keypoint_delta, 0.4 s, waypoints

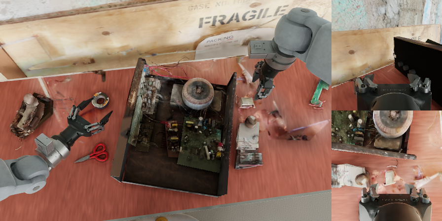R 304 782 390, -1 100 0, 4 0 100, 65. L -204 818 348, 55 24 80, 82 0 -57, 82. Camera 914, 1 93 37, 100 -1 0

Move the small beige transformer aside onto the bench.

R501606497505500503500501495 L499499501504499498496499502
